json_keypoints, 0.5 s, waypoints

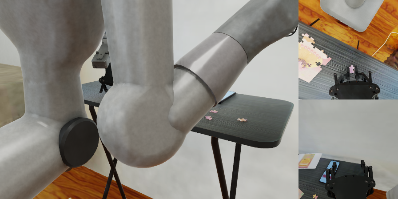R 459 -315 232, 92 28 -26, 29 -96 -2, 70. L 299 118 16, 0 0 -100, -52 86 0, 13. Camera -292 -451 238, 78 56 -28, 58 -82 0
{"right": {"points": [347.7, -348.4, 263.1, 445.6, -271.2, 233.2, 471.5, -357.8, 231.1]}, "left": {"points": [298.9, 117.8, 136.4, 290.5, 132.2, 16.4, 307.7, 103.8, 16.4]}}

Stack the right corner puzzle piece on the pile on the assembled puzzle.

{"left": {"points": [304.2, 101.3, 151.3, 297.2, 111.9, 31.2, 311.8, 90.1, 31.3]}}
